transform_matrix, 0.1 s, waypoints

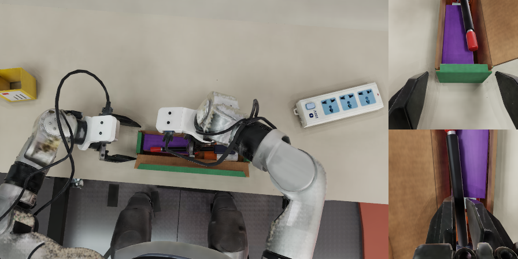R 251 9 42, -27 24 -93, 96 4 -27, 10. L 245 132 35, 4 -82 -57, -100 -6 2, 65. Camera 132 -12 852, 19 3 -98, 14 -99 0
right matrix: 0.029 0.962 -0.270 0.251 0.970 0.037 0.238 0.009 0.240 -0.269 -0.933 0.042; gripper: 0.010
left matrix: 0.048 -0.998 0.040 0.245 -0.564 -0.061 -0.823 0.132 0.824 0.017 -0.566 0.035; gripper: 0.065

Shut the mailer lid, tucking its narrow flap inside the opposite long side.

right matrix: 0.008 0.962 -0.273 0.252 0.965 0.064 0.255 0.015 0.263 -0.265 -0.928 0.055; gripper: 0.000
left matrix: 0.042 -0.998 0.042 0.244 -0.577 -0.059 -0.815 0.123 0.816 0.010 -0.578 0.026; gripper: 0.066
